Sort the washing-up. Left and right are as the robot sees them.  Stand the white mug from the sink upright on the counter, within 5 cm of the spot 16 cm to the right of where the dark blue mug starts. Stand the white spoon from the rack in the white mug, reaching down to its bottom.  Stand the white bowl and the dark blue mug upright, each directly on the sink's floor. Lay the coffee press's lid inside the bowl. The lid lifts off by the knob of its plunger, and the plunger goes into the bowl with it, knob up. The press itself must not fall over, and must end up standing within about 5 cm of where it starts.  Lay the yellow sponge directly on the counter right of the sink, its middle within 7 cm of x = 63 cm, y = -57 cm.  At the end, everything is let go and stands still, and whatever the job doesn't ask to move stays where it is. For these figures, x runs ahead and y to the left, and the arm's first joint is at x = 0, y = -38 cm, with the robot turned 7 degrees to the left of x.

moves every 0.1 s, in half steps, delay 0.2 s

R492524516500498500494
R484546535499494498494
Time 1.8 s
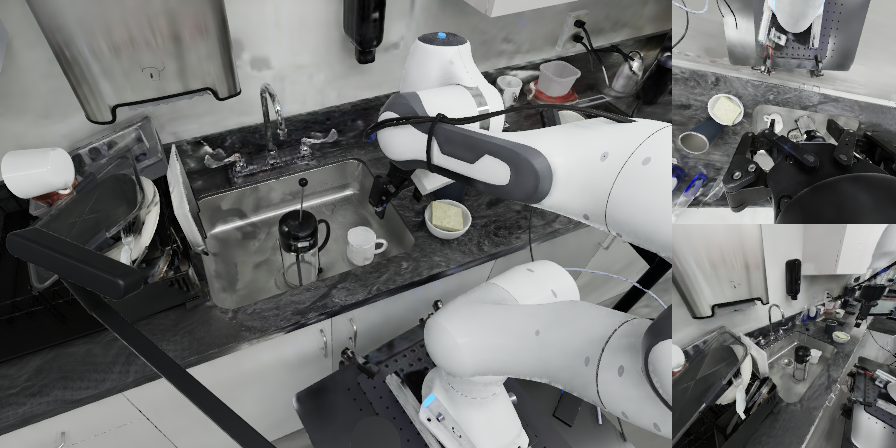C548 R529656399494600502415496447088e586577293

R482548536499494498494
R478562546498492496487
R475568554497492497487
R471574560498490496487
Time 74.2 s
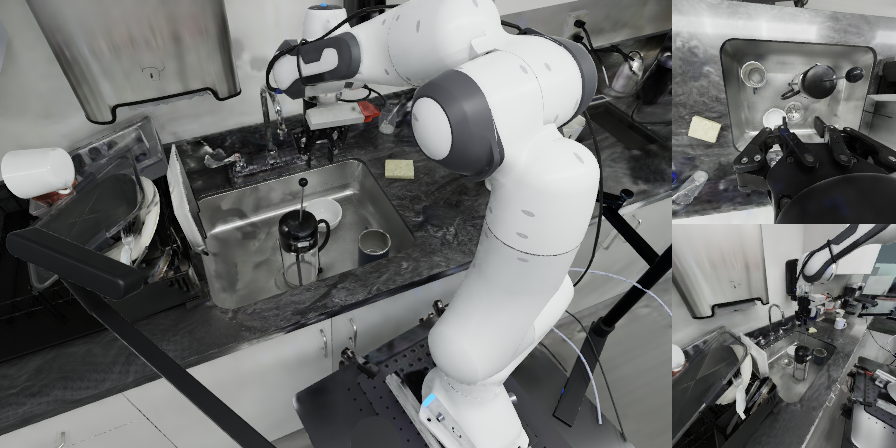C548 R486665447497600491407494463052e548566355

R475392409514498496500
R478430422512498497500
R481464439510498498500
R488492462506498498500
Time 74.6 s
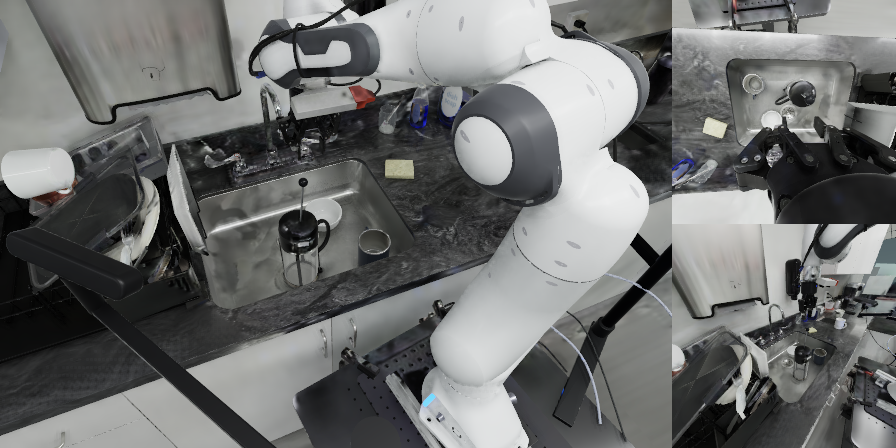C548 R482648434499600497407498462052e554563344

R492514480
R492522492
R491524499
R488522503
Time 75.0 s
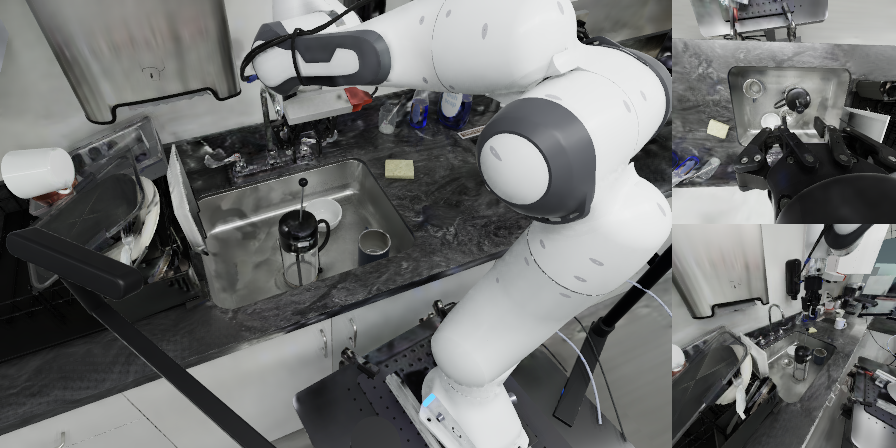C548 R482648428501600498407500462052e557562339

R484520504506498504500
R483520505506498504500
R481520506506498504500
R481514506506498504500
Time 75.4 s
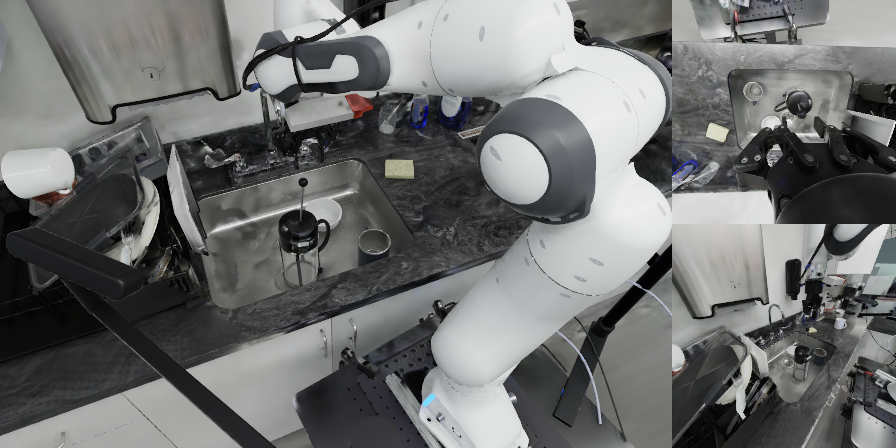C548 R483651428502600497407501462052e557562339

R482508508506498504500
R482504510506498504500
R482500510506498504500
R480500510506498504500
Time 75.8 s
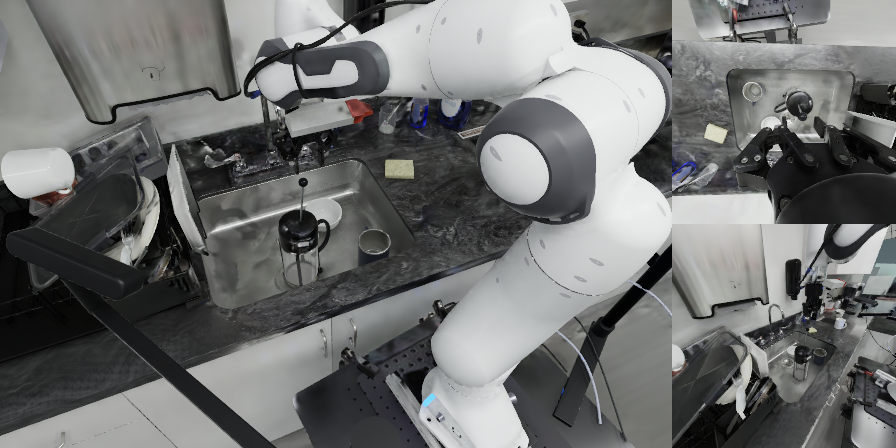C548 R483652427502600497407501462052e557562339

R483500507
R489502505
R494502502
R499502503
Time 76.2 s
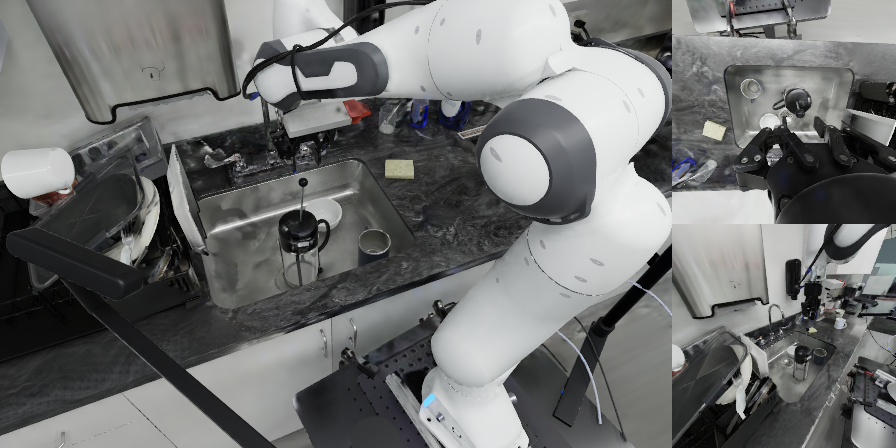C548 R481652428500600500408500461052e557562339

hold
hold
R495526498
R491548493
R490564491
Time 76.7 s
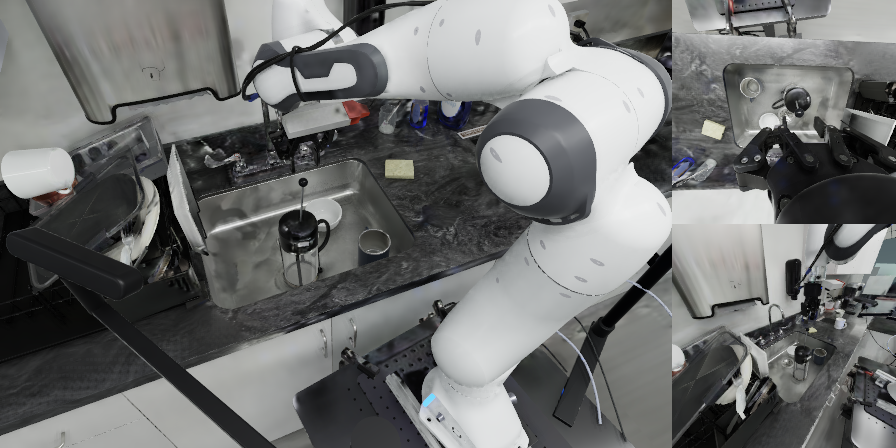C548 R481652428500600500408500461052e557562339

R492568490
R495554493
R497540497
R497520499
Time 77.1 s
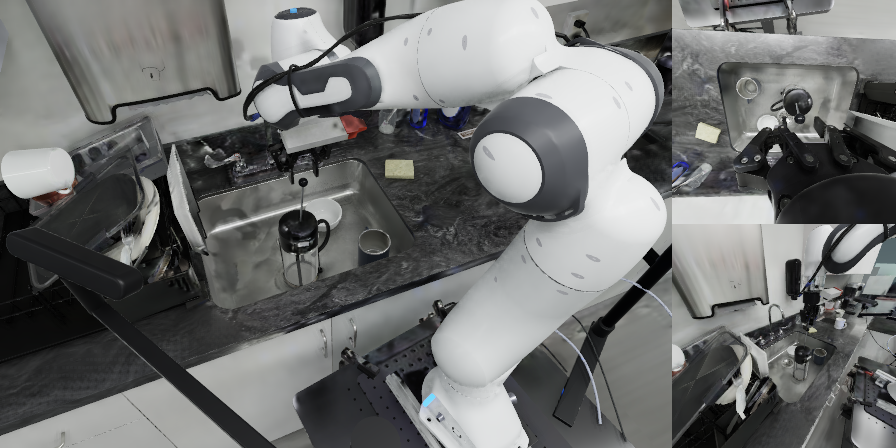C548 R480662427500600500408500461052e555562341

R497508499
hold
hold
hold
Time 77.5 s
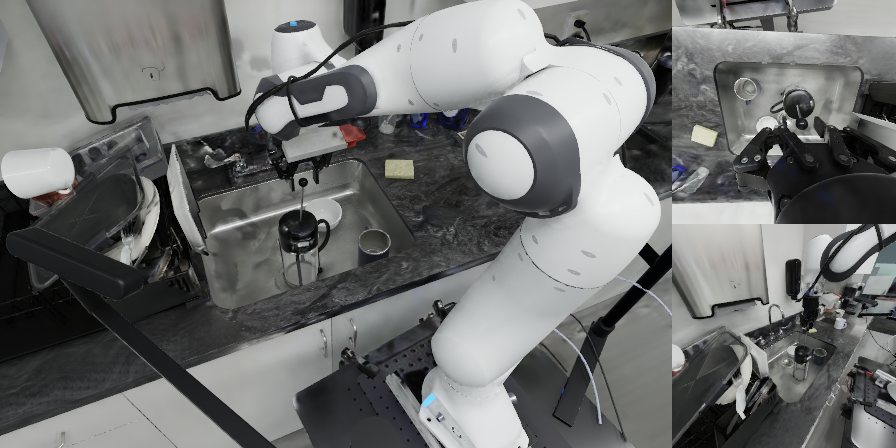C548 R480665427501600500408501461052e555562342

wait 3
R497498499500500500460
R499498498500500500460
R499498498500500500460
R500498500500500500466
R500498500500500500479
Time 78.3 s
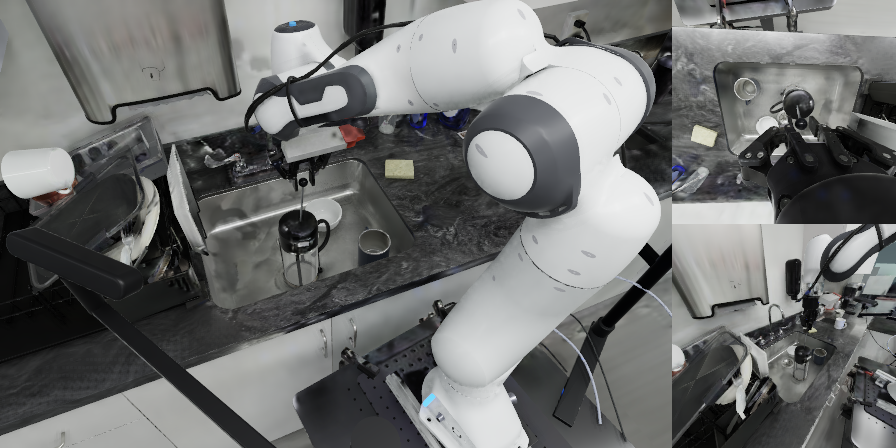C548 R479665427501600500408501461021e555562341

R500498500500500500479
R500498500500500500479
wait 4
R500486500
R500474500
R500450500
R502426499
R502394499
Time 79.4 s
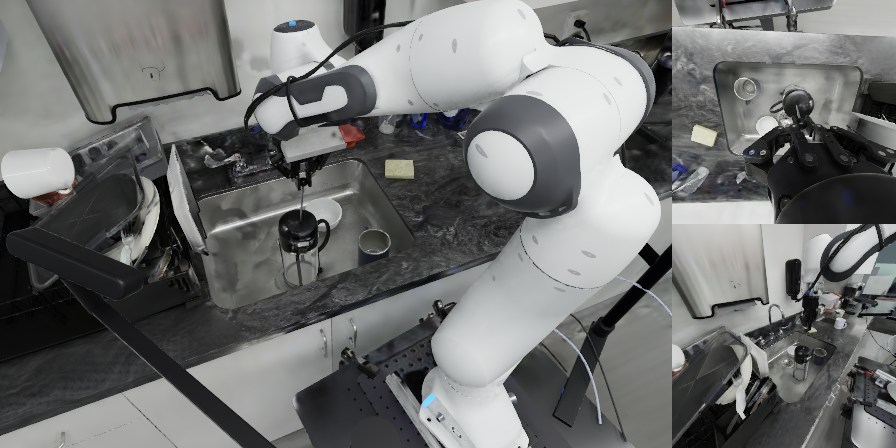C548 R479664427501600500408501461021e555562341

R504370498
R504396498
R505432496
R507470495
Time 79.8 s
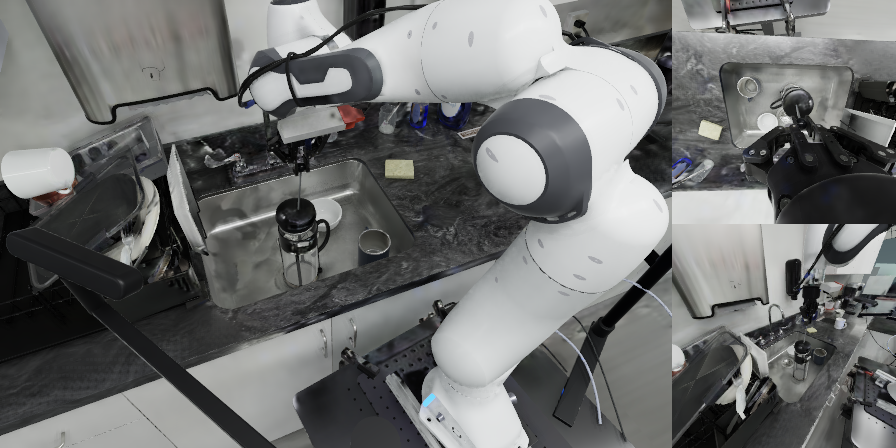C548 R478649428500600501408500461021e557562339

R507494495
R507498495
R507498497
R506498498
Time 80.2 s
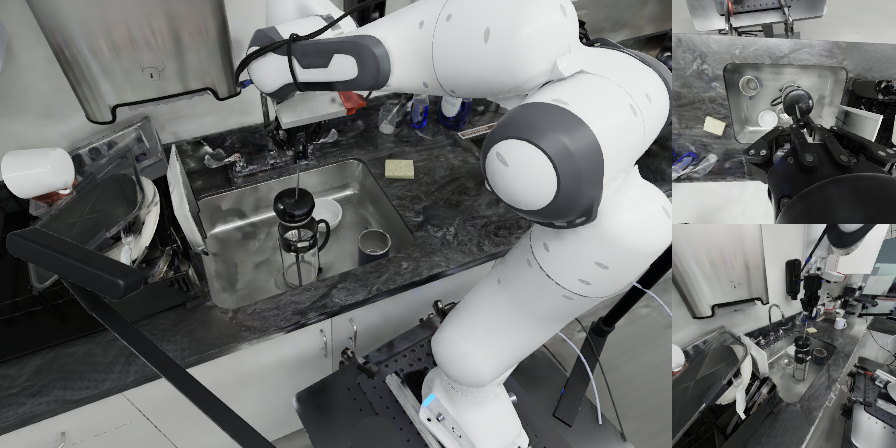C548 R479646427499600501408500461021e558562338

R503496501
R501496502
R502496504
R502498504
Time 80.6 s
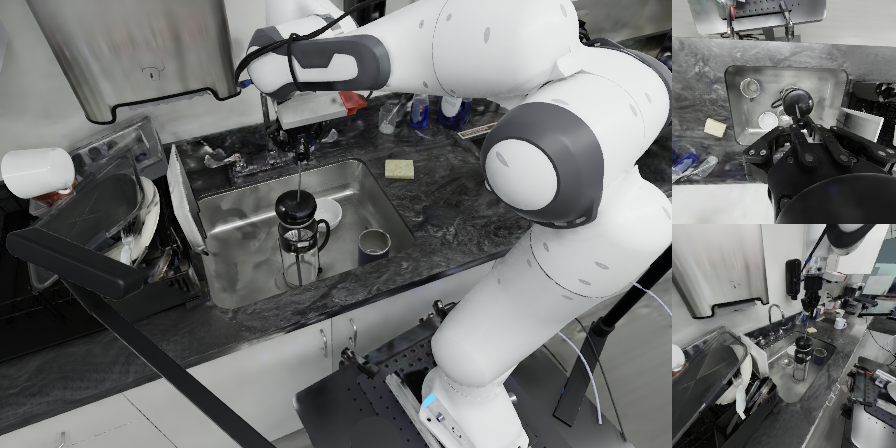C548 R479646427500600500408500461021e558562338

hold
hold
hold
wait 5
R499490513501502502490
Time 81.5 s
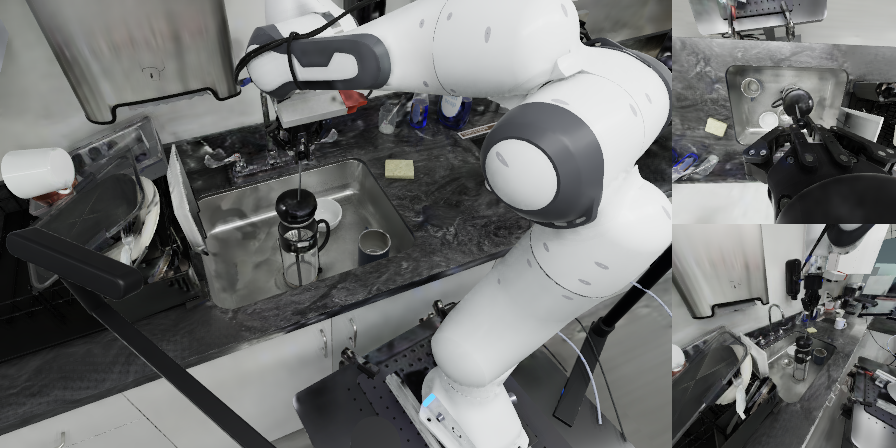C548 R480645427501600500408501461021e558562338

R497480525
R496486554504502505490
R496498578505502507490
R497510586505502507490
R495524597508500508490
R493532603508500508490
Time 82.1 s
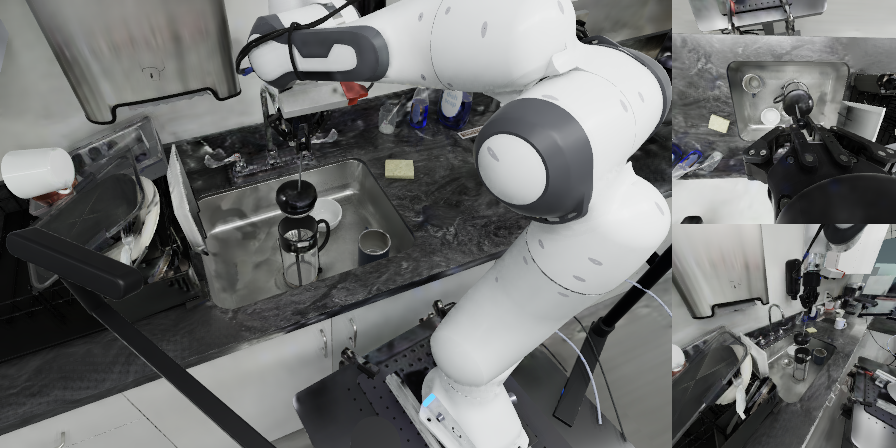C548 R480643434499600502407500464021e556562341

R492534605508498510490
R491524577508498508490
R492528575506496508490
R493532577506496508490
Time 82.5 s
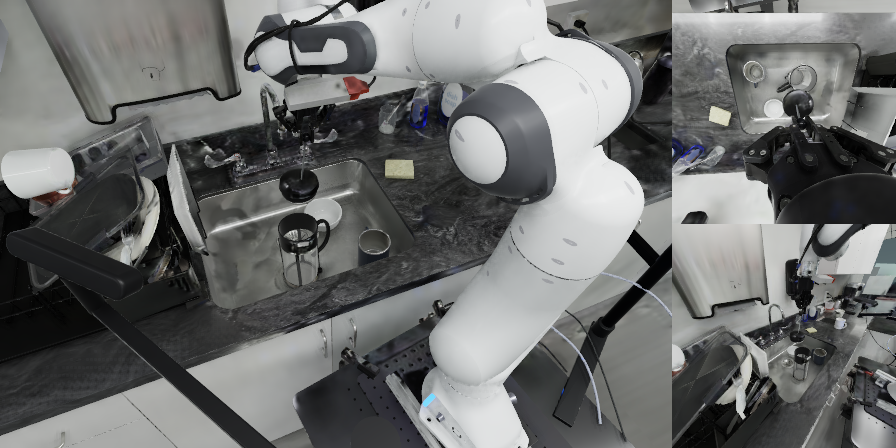C548 R481648448498600505406499466021e551563348

R495536587506496508490
R494528568504498509490
R497538566503496507490
R499546565501496508490
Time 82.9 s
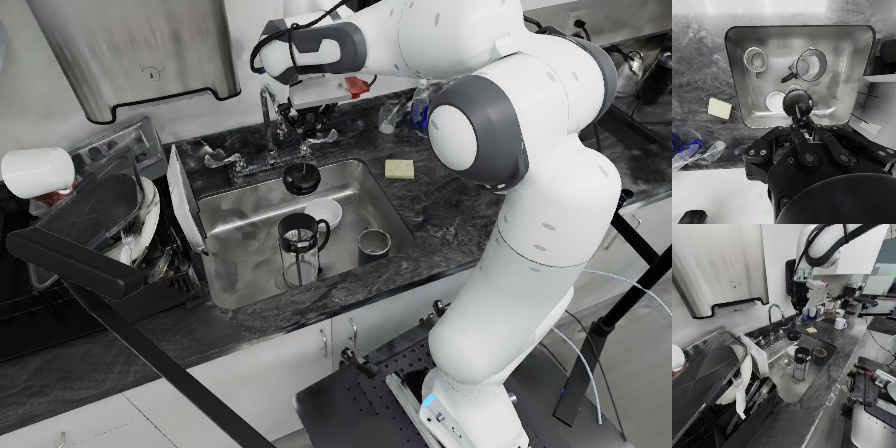C548 R482653457497600507406500466021e548565354

R503556570501496508490
R510568570499496507490
R515574567495494504490
R515578563495494504490
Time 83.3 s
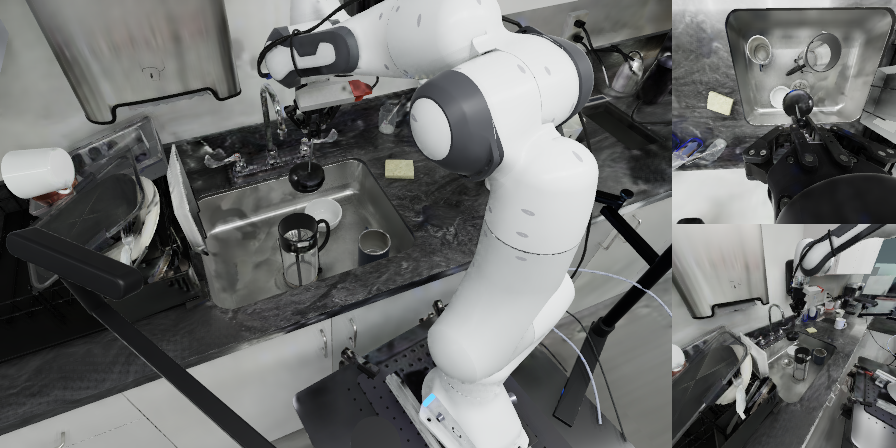C548 R485661466498600507406501466021e544568361

R505554548496494506490
R504556540496494506490
R508560534495494504490
R511570532494494502490
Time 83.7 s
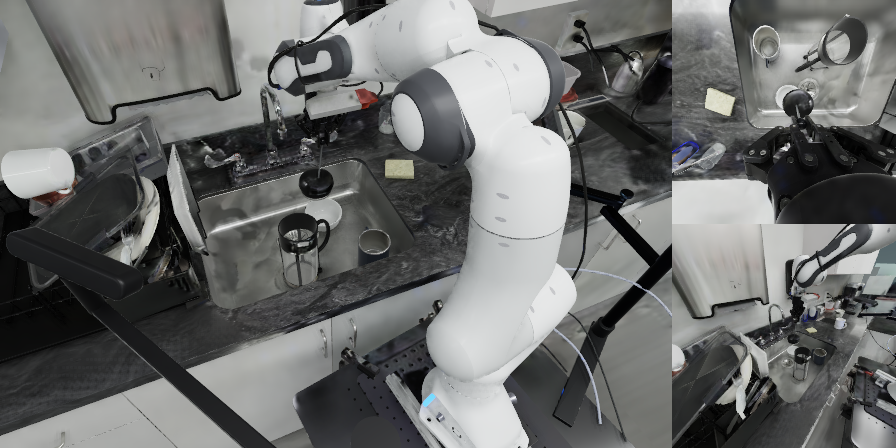C548 R489672472501600503407502465021e541572368

R511584530497494503490
R505592528498494505490
R499594524498494505490
R494586516500496506490
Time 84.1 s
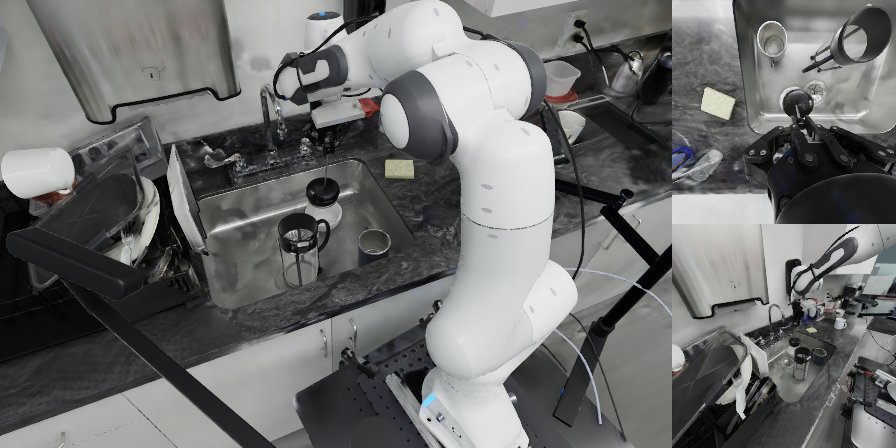C548 R492684475503600500407503463021e538576374

R490572513501498508490
R489558511503498507490
R490540506501498508490
R490530506504498509490
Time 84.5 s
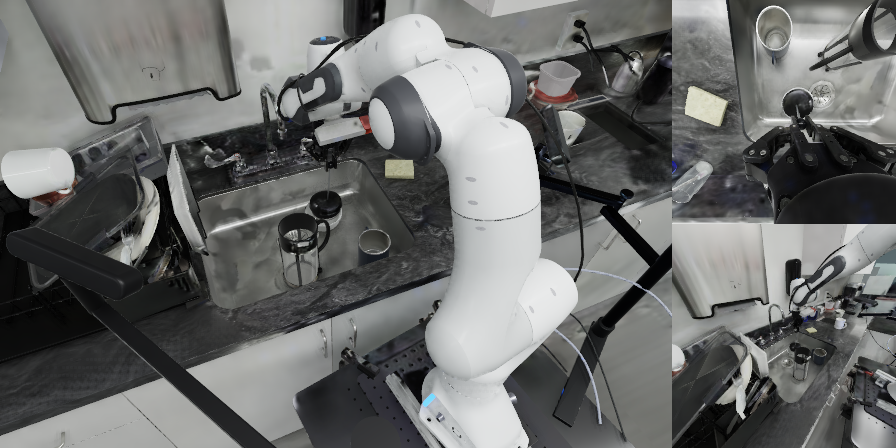C548 R493697477504600499407503462021e535581379

R491524504504498509490
R491522504503498507490
R492522501501498508490
R491518499501498508490
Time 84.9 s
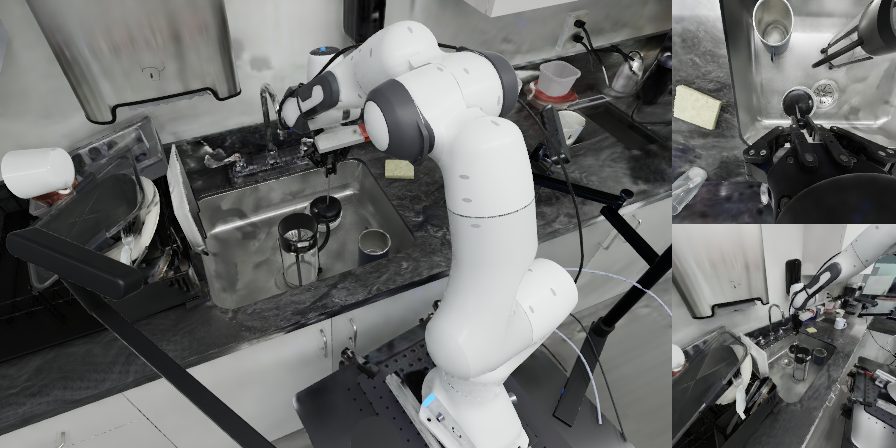C548 R492701477504600499407503462021e534583381

R494518500501496508490
R492518501503496507490
R494518500503498507490
R494514500503498507490
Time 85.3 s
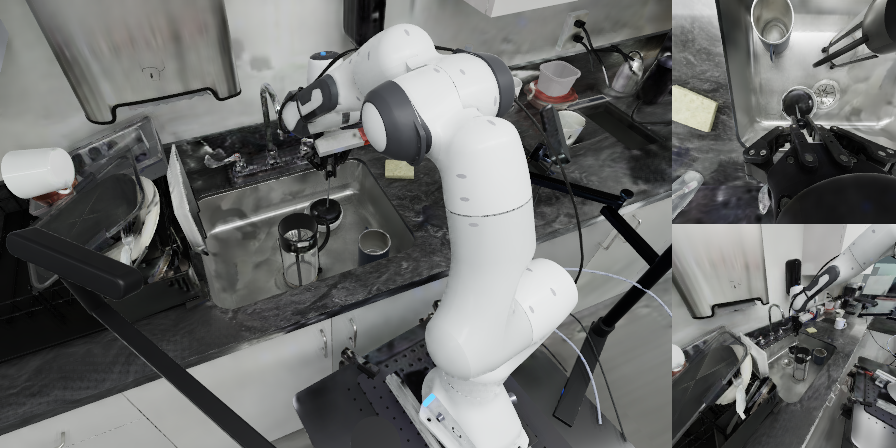C548 R492704477504600499408503462021e534584382

R496510500501498508490
R496506500501498508490
R496504500501498508490
R496502500503498507490
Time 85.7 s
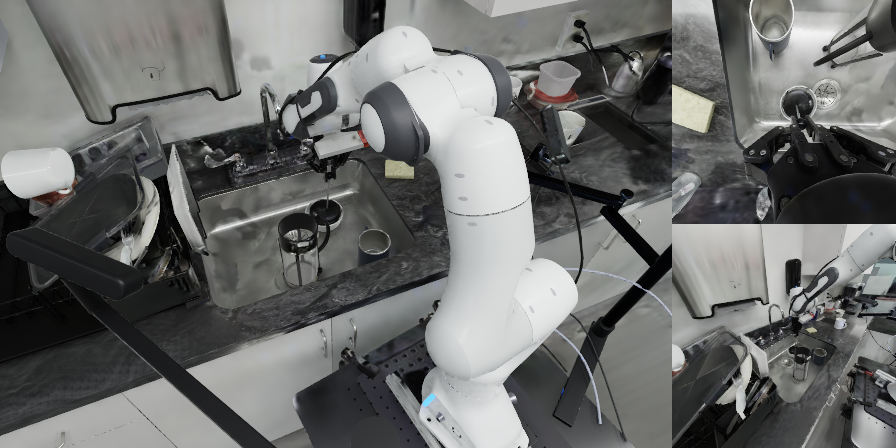C548 R492705477504600499408503462021e533584383

R496502500503498507490
R497502499502498506490
hold
R498500496502500504528
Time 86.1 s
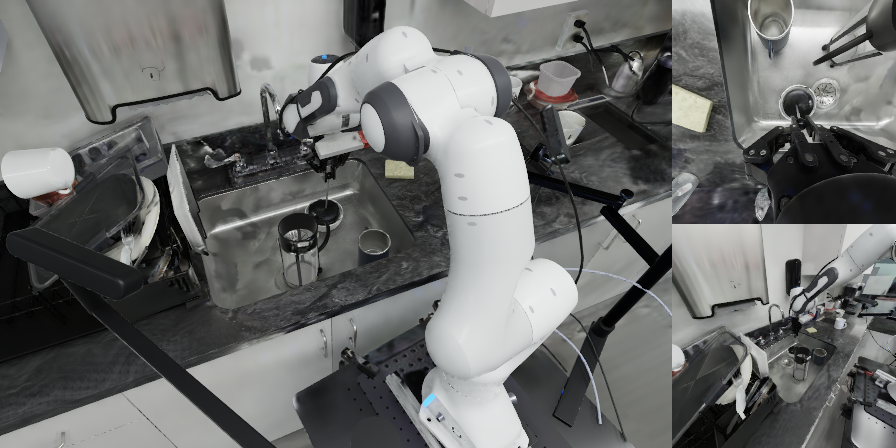C548 R492706478502600499408501461021e533584383

R498500494501500502528
R498500494501500502528
R499498492500500500518
R500496494499500498506
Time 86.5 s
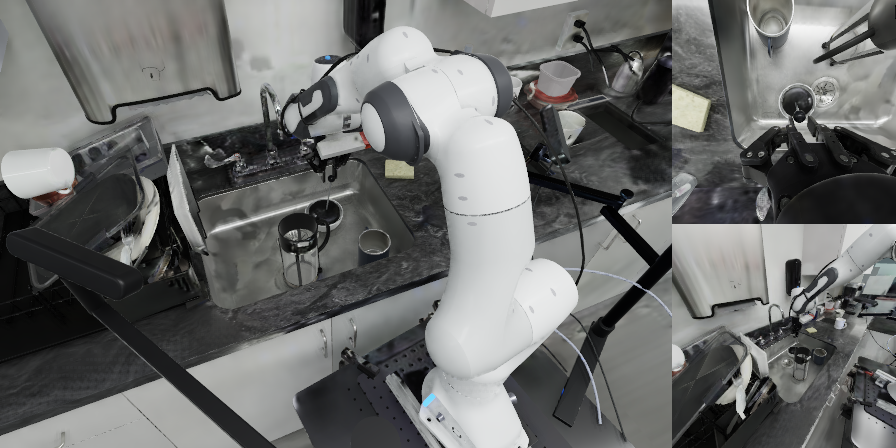C548 R492706478500600500408500461043e533584383

R500494494
R500492496
R503494497
R506496498
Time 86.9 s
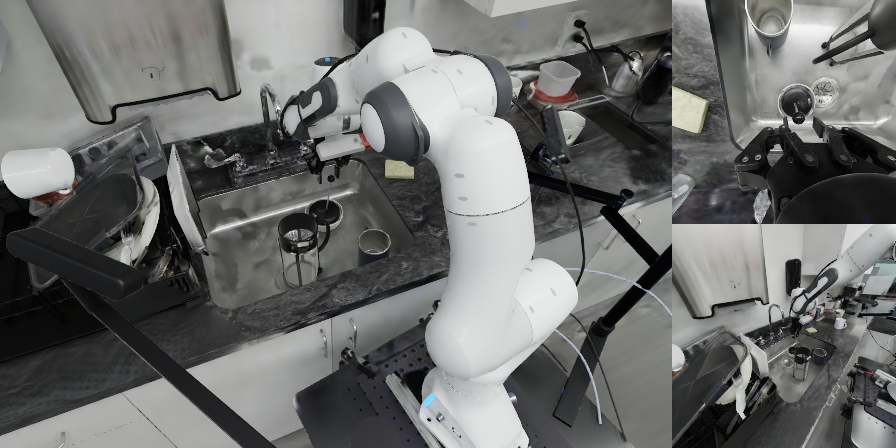C548 R491706478500600500408500461049e533584383

R506498498
R506500498
R506500498
R504500498
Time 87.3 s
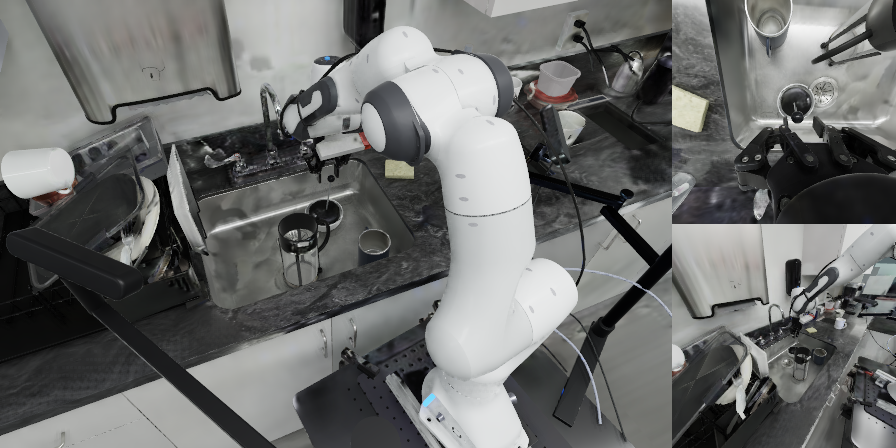C548 R491706477500600500408500461049e533584382

hold
hold
hold
hold
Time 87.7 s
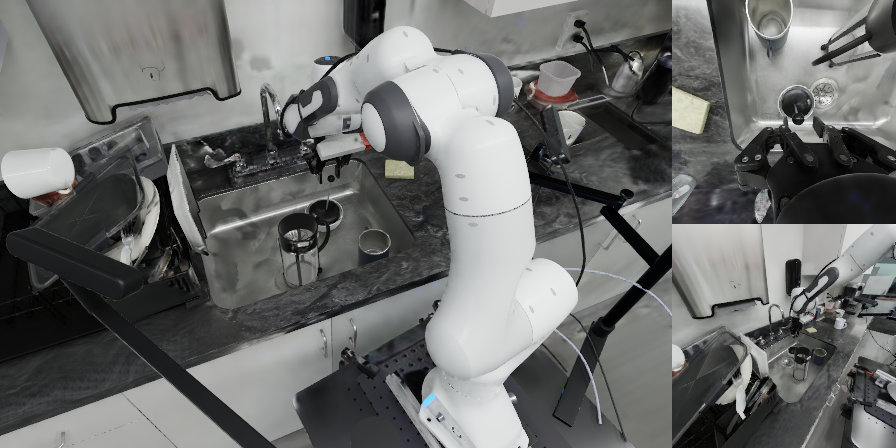C548 R491706477500600499408500461049e534584382

hold
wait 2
R502470504
R501442502
R492402490502496506500
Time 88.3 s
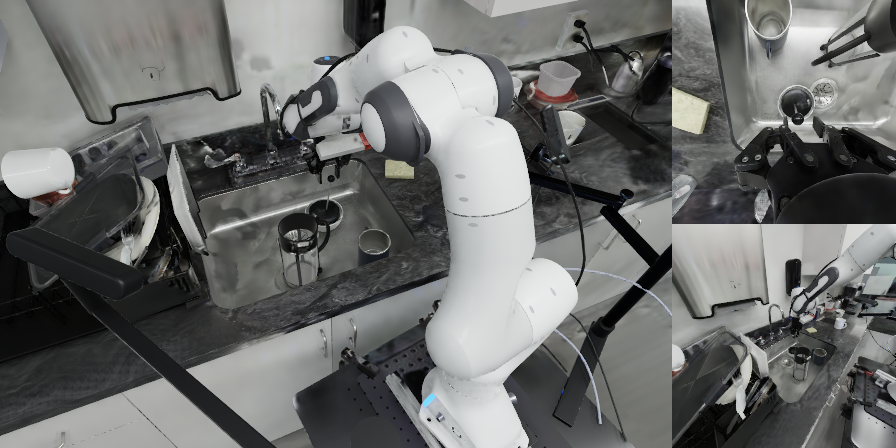C548 R491705477501600500408500461049e534583381

R483372479504494509500
R466372449508486518500
R453384420511480526500
R446418401511476530492
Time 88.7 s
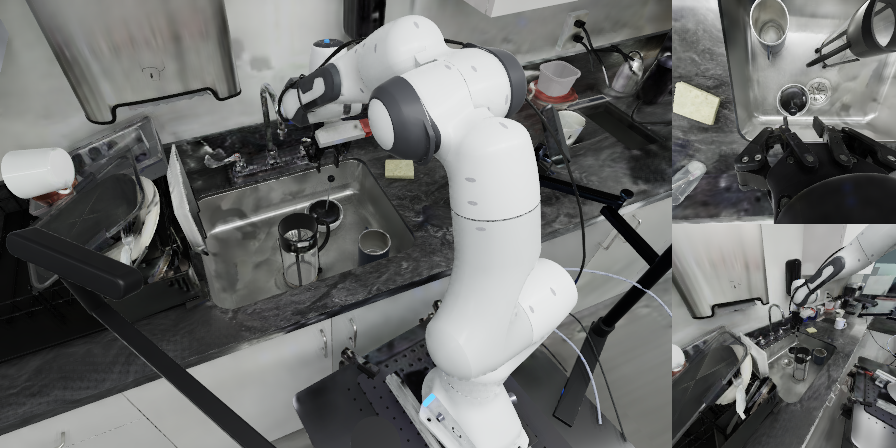C548 R490690476498600502408499460049e537578375

R443446396509476533492
R445464404509478533492
R461482432508484525500
R457482440508486525494
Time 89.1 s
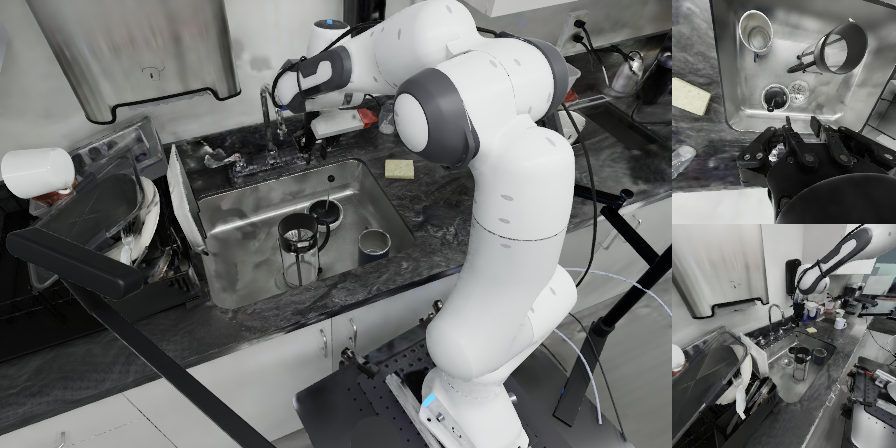C548 R482677463485599504414489450040e543570364

R449480441508486525494
R440474434509486527494
R452478448509488522500
R450476447509490522492
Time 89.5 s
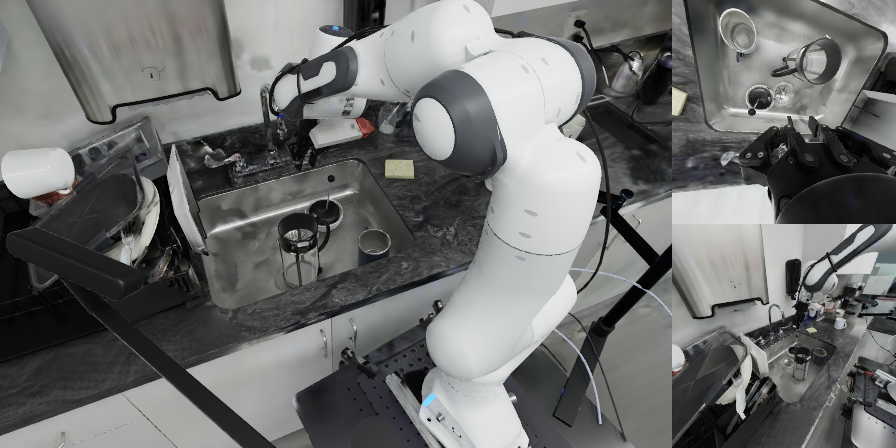C548 R475675453476597504419482445034e546566357

R446474444509488522492
R440472439508488525493
R451478451508490520500
R451476451508490520495
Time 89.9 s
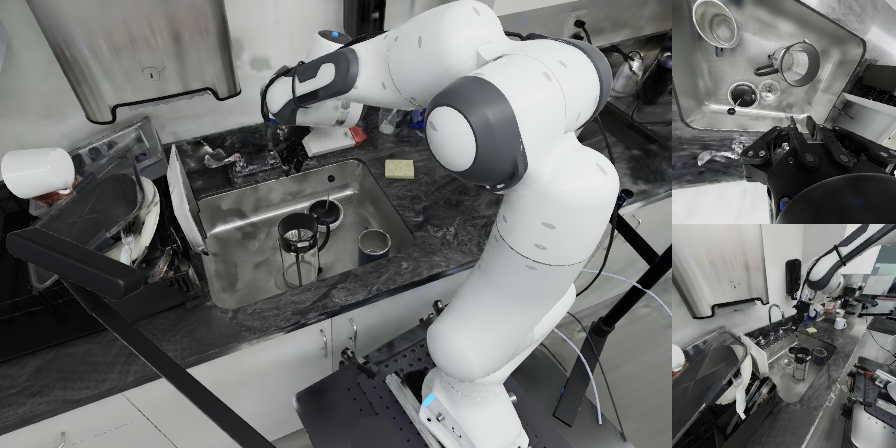C548 R468671444468595504423477440026e548565351

R448476448508490520495
R439474441509490522495
R451478455508492518500
R449478452508492518500
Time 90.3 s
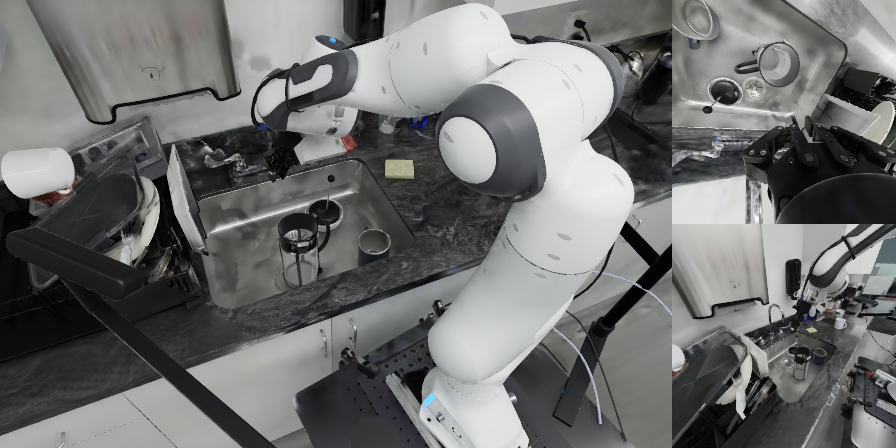C548 R460668436460592504429472436021e550564347

R449476450508492520500
R440474445507490523500
R454480457508494518500
R453480455508494518500
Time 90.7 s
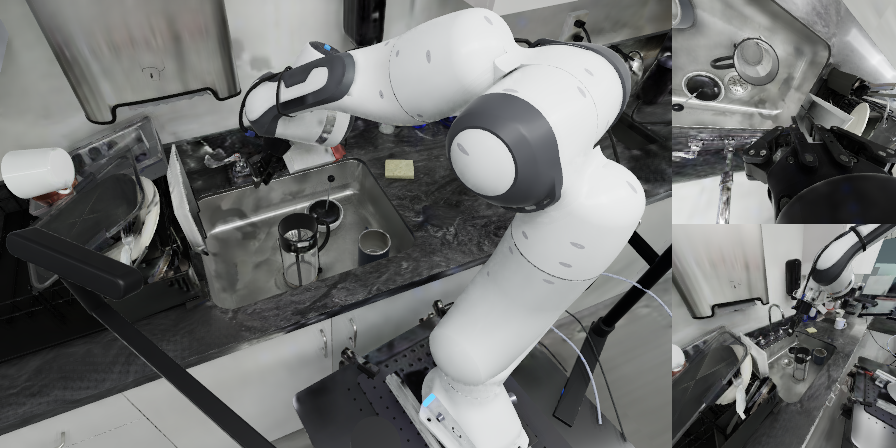C548 R452665427453588502434467432021e551563344

R450478454508492520500
R440476445507490523500
R454480458508494518500
R452480457508494518500
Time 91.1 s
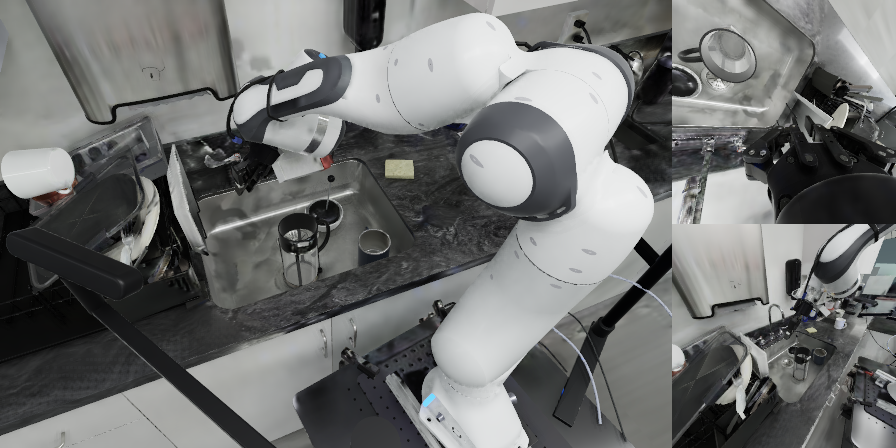C548 R444662419446584500440462429021e551562341

R448480454508494518500
R441478447507492521500
R455484460507494517500
R454484458508494518500
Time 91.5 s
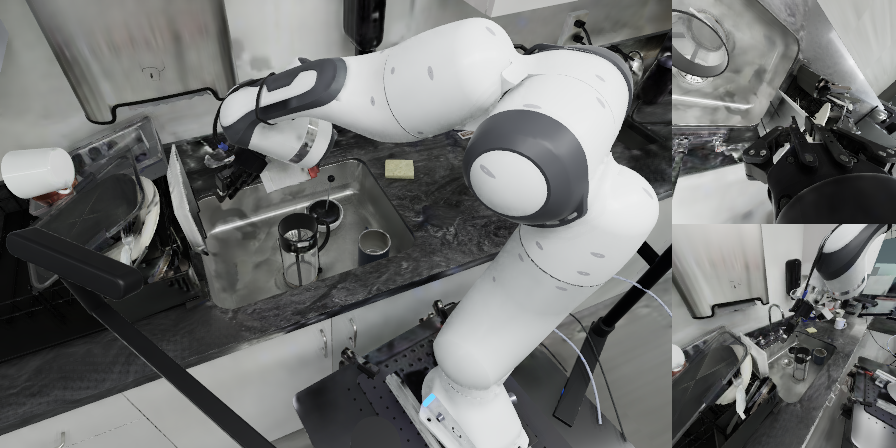C548 R436659410440580498447458426021e551562339

R450484458506494519500
R442482449506492524500
R454486463505496517500
R450488463505496517500
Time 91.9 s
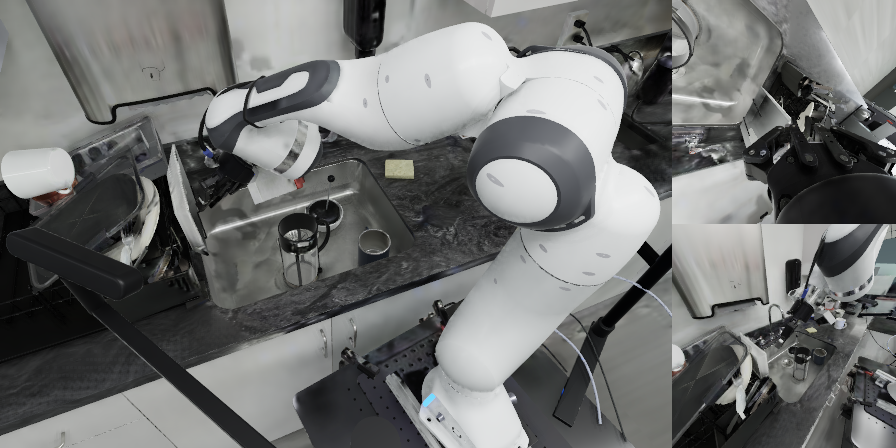C548 R428657402434575494454454424021e551562338

R444490460506494519500
R433490454505492522500
R444494469505496517500
R434504476506498515500
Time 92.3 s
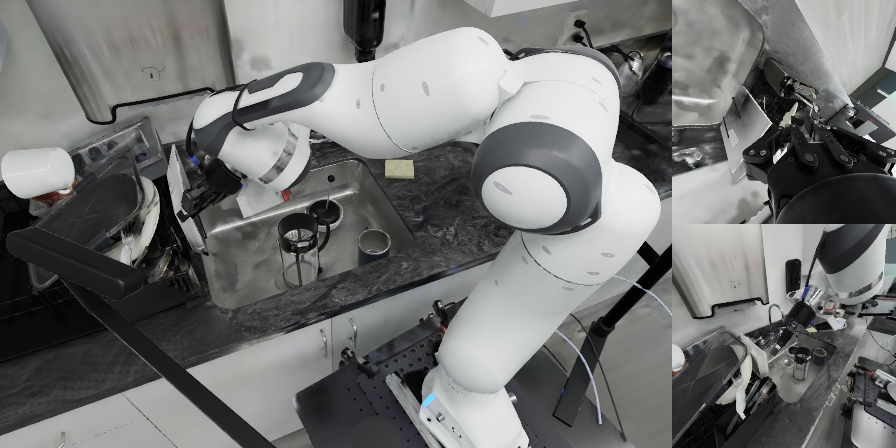C548 R421655392428569490463450422021e550562337

R428512483506498515500
R422518485504498516500
R424524490503498512500
R440522501504502509500
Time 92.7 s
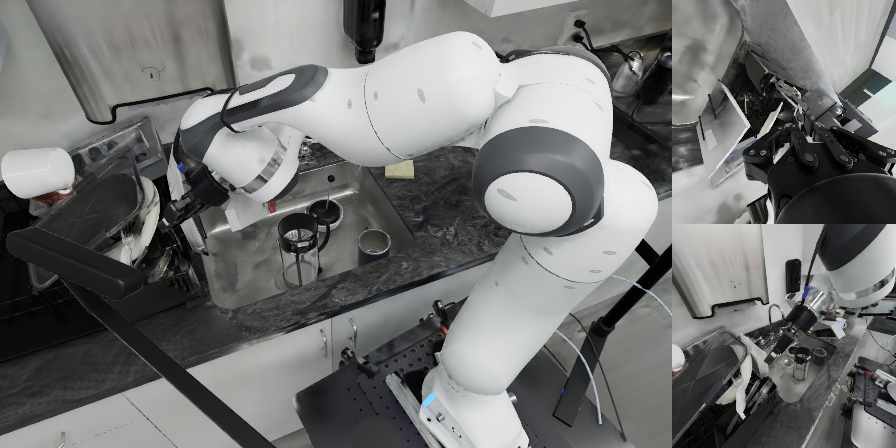C548 R414654385424564487470448420021e548563338

R446524510505504507500
R452522514504504505500
R456522514504506505500
R459522515504506505500
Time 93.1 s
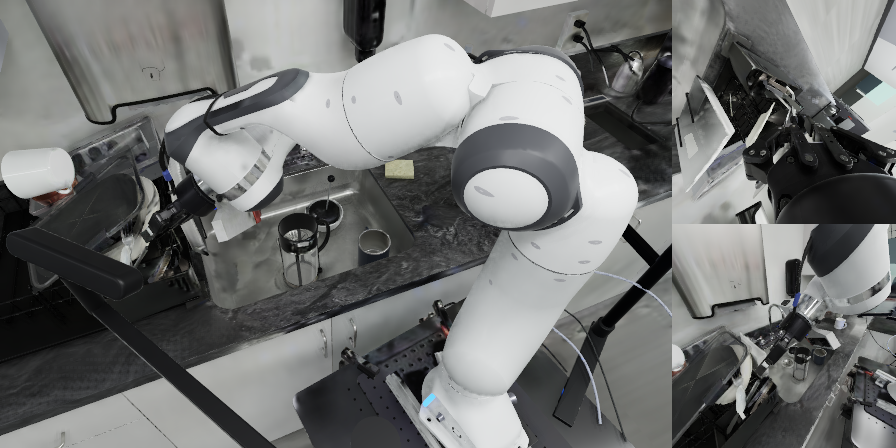C548 R408656382423562485473447420021e544564340

R461522516506506504500
R463522515505506502500
R463522515503506503500
R463520515504506505500
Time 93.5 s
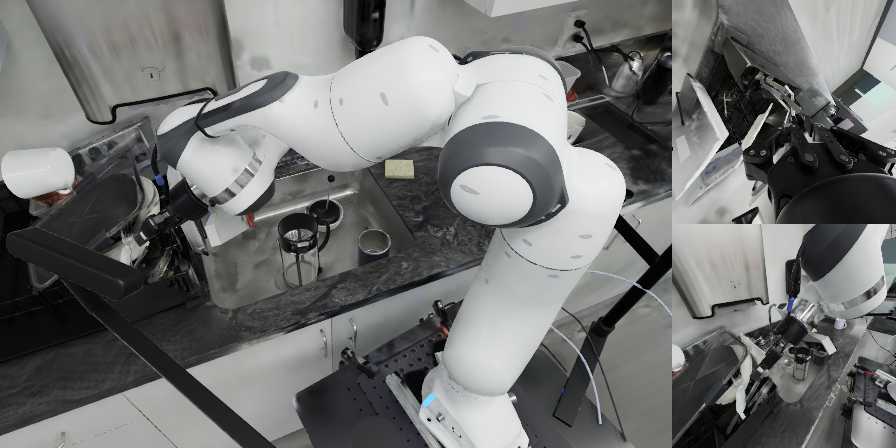C548 R405657381422561485473446420021e541564341

R468518518504506505500
R475516519505506502500
R481514521505506502500
R482512520505506502500
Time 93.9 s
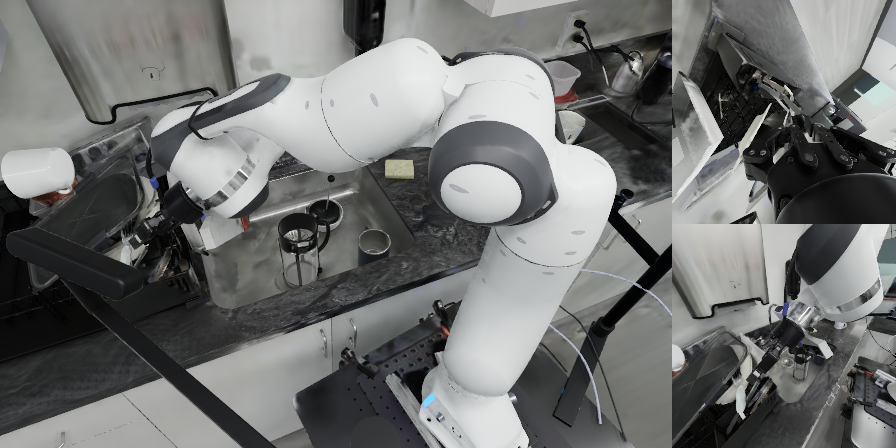C548 R403658380422561484474446420021e539565342

R482512520505506502500
R484512520505506502500
R485512517503506501500
R488510512
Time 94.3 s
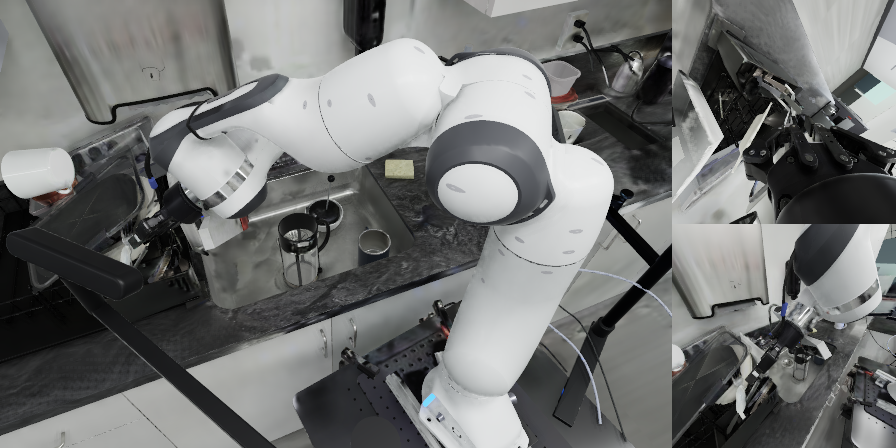C548 R402659382422560486473447420021e538565343

R493506509
R498500505
R502496504
R504494500
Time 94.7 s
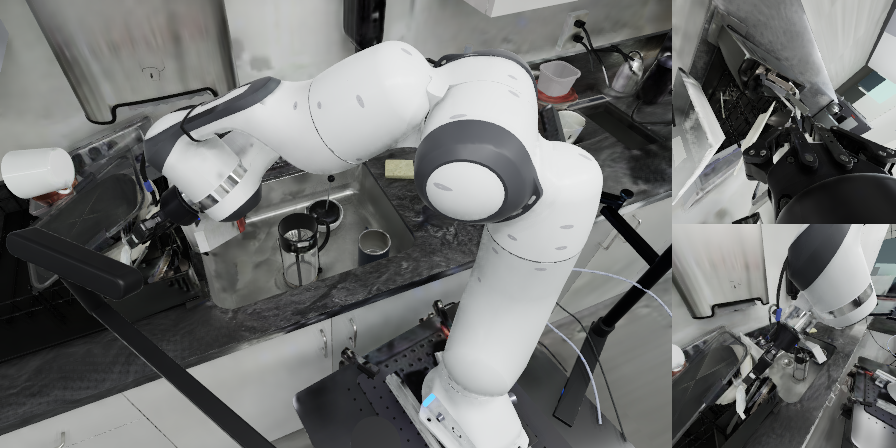C548 R400661383421561488472447420021e536566344

R504494500
R506496498
R505496496
R505496496
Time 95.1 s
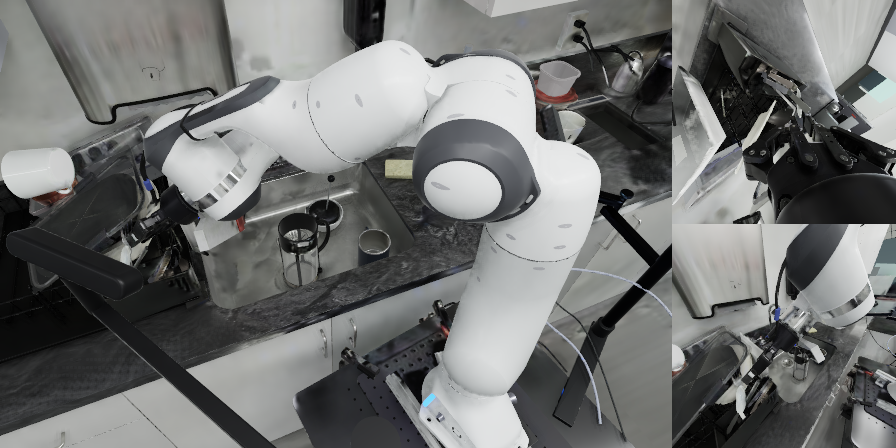C548 R400660383421560488472447420021e536566344

R505496496
R506496498
R506496498
R506496498
R506498498
R506500498
R506502498
R506504498
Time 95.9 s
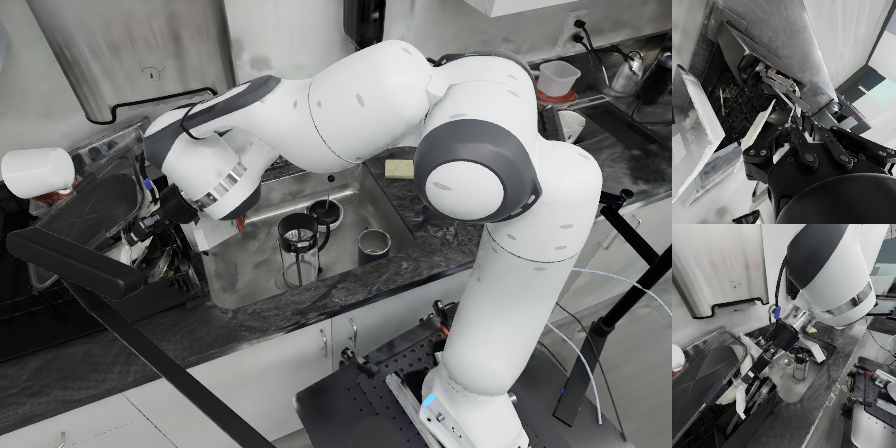C548 R400659383421560488472447420021e536566344

R506504498
R504502498
hold
hold
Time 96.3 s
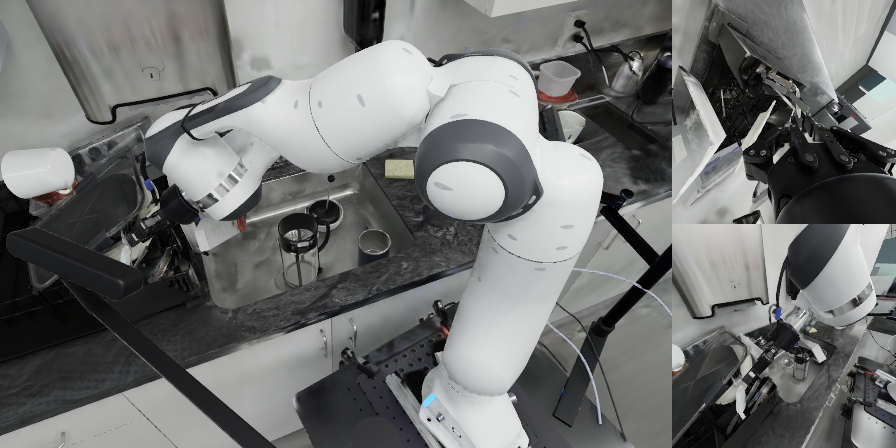C548 R401660383421560488472447420021e536566344

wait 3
R493506494498504496500
R486510488494508492500
R477520486494510490500
R468526485495508489500
R466530491499506487500
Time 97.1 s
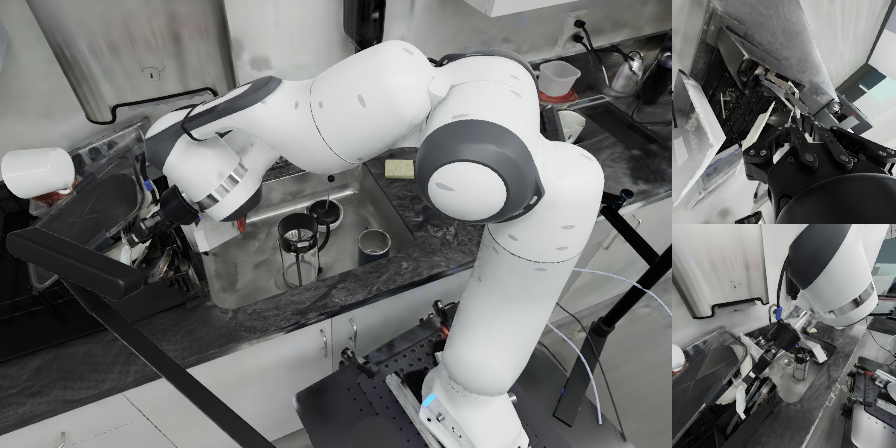C548 R400660382422561488470445422021e536566344

R462534497500506489500
R460532504501504493500
R457530507502504495500
R458528509502504495500
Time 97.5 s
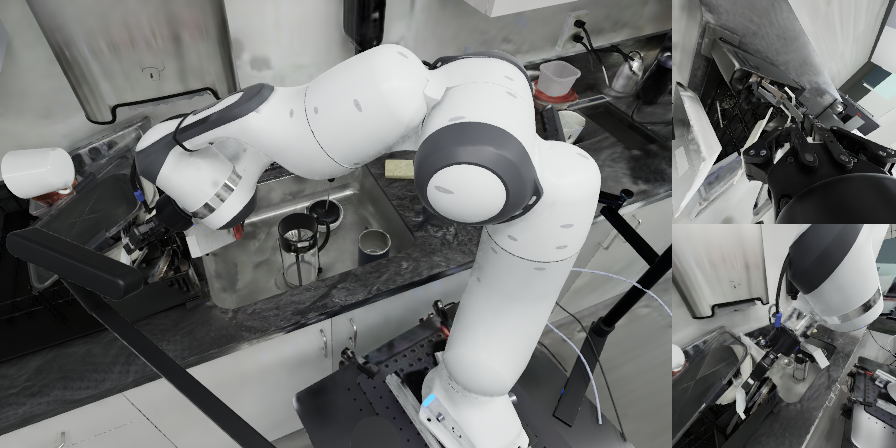C548 R399662379424563488466445424021e535567344

R457526507505504496500
R457526505505504496500
R461522505
R464518507
